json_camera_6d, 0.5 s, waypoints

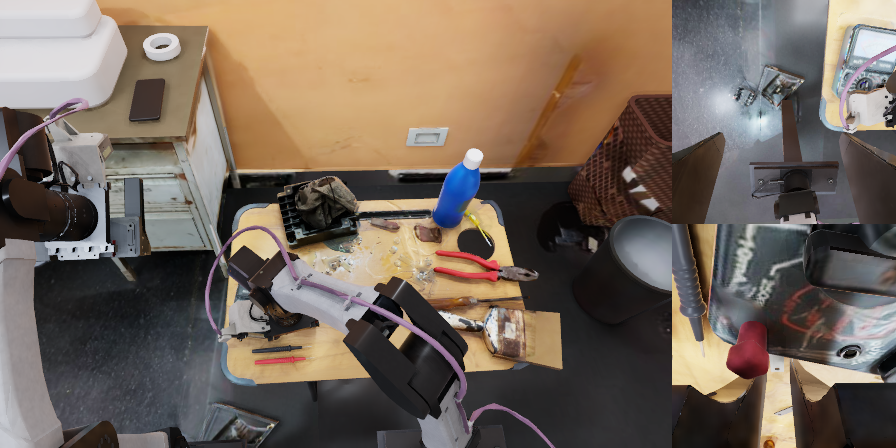R -52 193 847, 0 48 88, -24 -85 47, 17. L -315 32 604, 0 4 100, 100 -5 1, 87. Camera 847, 1 -49 -87
{"right": {"position": [-0.052, 0.193, 0.847], "rotation": [-0.972, 0.206, -0.113, -0.235, -0.851, 0.470], "gripper": 0.017}, "left": {"position": [-0.315, 0.032, 0.604], "rotation": [-0.046, -0.998, 0.039, 0.999, -0.046, 0.005], "gripper": 0.087}}

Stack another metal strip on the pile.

{"right": {"position": [-0.052, 0.194, 0.848], "rotation": [-0.973, 0.202, -0.115, -0.232, -0.853, 0.468], "gripper": 0.000}, "left": {"position": [-0.315, 0.032, 0.604], "rotation": [-0.045, -0.998, 0.038, 0.999, -0.045, 0.005], "gripper": 0.087}}
